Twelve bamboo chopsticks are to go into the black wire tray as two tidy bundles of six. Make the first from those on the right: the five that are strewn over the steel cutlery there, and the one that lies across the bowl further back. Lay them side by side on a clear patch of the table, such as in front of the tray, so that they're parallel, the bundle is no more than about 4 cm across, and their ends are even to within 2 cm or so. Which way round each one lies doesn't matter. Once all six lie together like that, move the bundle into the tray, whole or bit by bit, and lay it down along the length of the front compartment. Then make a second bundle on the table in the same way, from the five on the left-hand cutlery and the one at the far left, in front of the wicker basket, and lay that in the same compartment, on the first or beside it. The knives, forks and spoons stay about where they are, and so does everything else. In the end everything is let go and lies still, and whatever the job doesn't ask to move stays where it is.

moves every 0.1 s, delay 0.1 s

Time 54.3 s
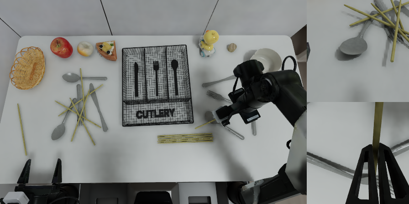C574 R572664285506600501464501593003 L416652247499511599600492502092

R470499472508507504498
R470501472508507504498
R470502473509507504498
R470503472509507503498
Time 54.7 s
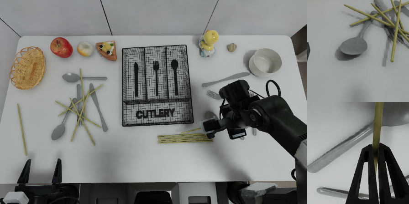C574 R561666275502599510479490597003 L416652247499511599600492502092

R470505472508507503498
R470507472508506503498
R471509472508506503498
R481505481505502502498
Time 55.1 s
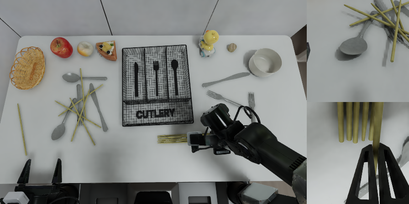C574 R551669266501598521495479598003 L416652247499511599600492502092

R484509484503499501498
R484514486504502501498
R488514488
R494509493
